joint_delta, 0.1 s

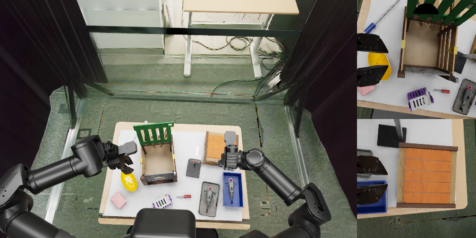R joints -44 -60 56 -105 -135 43 -71, 413 -267 139, 15 -2 -99, -6 -100 1, 21. L joints -82 68 -86 -130 41 69 -42, 367 206 207, 5 -22 -97, -97 -23 0, 27. Camera 65 -44 1292, 47 2 -88, 4 -100 0

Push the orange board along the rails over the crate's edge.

R480528494526537496514495 L506477514488525525529499
